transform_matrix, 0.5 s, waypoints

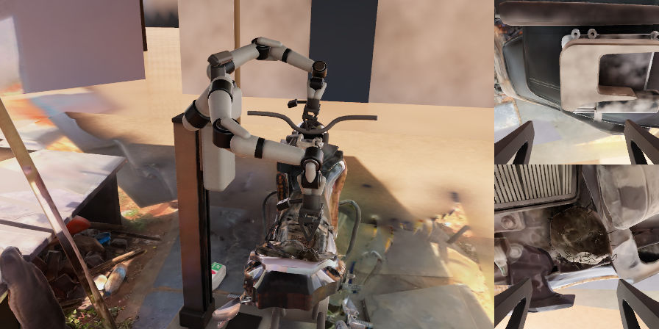R 484 -389 983, 3 -13 -99, -3 99 -13, 66. L 355 292 1157, -13 14 -98, -5 99 15, 71. Base. Camera 662 -1639 1674, -28 90 -34, 95 30 0
right matrix: -0.999 -0.030 0.034 0.484 -0.034 0.991 -0.126 -0.389 -0.030 -0.127 -0.991 0.983; gripper: 0.066
left matrix: -0.990 -0.052 -0.131 0.355 -0.071 0.987 0.144 0.292 0.122 0.152 -0.981 1.157; gripper: 0.071
base: 0.000 0.000 0.000

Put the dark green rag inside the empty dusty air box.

right matrix: -0.998 -0.011 0.059 0.487 -0.014 0.999 -0.046 -0.395 -0.058 -0.046 -0.997 0.916; gripper: 0.067
left matrix: -0.990 -0.052 -0.130 0.355 -0.070 0.987 0.144 0.292 0.121 0.152 -0.981 1.157; gripper: 0.072
